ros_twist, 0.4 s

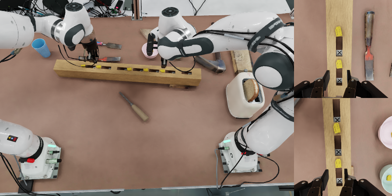R 438 -142 175, 0 0 -100, 99 -12 0, 36. L 485 247 171, 1 0 -100, 99 -11 1, 40. Camera -200 -24 1073, 43 -2 -90, -3 -100 1

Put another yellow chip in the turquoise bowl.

right_twist: {linear: {x: 0.000, y: 0.000, z: 0.000}, angular: {x: 0.00, y: 0.00, z: 0.00}}
right_gripper: {position: 0.036}
left_twist: {linear: {x: -0.001, y: 0.001, z: -0.001}, angular: {x: 0.00, y: 0.00, z: 0.00}}
left_gripper: {position: 0.040}
